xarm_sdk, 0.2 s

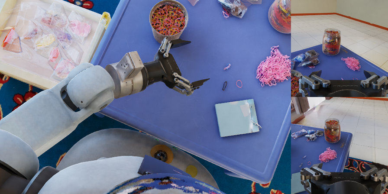R 303 -330 584, 79 21 -58, 26 -96 0, 104. L 380 11 529, 63 -64 -44, -67 -74 10, 104. Camera 113 39 1391, 15 7 -99, 41 -91 0
right.set_servo_cartesian([303.1, -329.7, 584.3, 179.6, -54.8, 15.6])
right.set_gripper_position(850)
left.set_servo_cartesian([380.1, 11.1, 529.2, 166.9, -63.3, -30.5])
left.set_gripper_position(850)

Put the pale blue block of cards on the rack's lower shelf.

left.set_servo_cartesian([353.1, -38.9, 502.4, 170.4, -61.4, -39.7])
